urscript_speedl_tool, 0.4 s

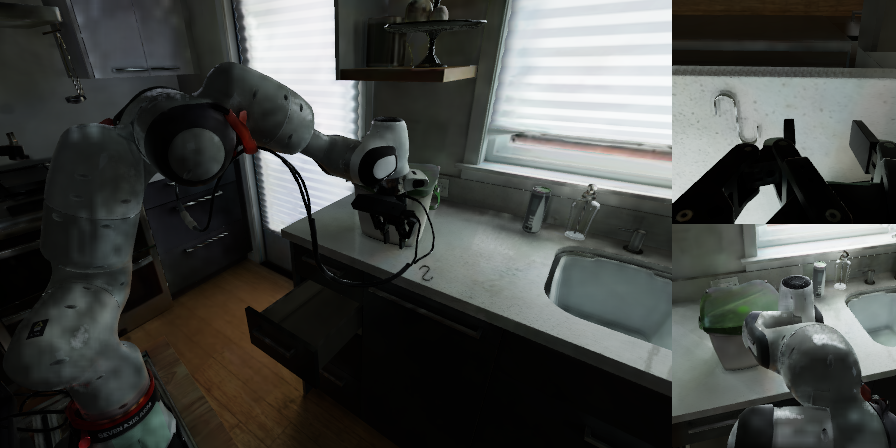R 155 462 806, 11 99 10, -77 3 63, 45. Camera 557, -1 45 90, 100 2 0

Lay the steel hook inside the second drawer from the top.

speedl(in_tool([-0.098, -0.135, 0.008, -0.01, 0.01, 0.00]), a=5)
rq_move(125)
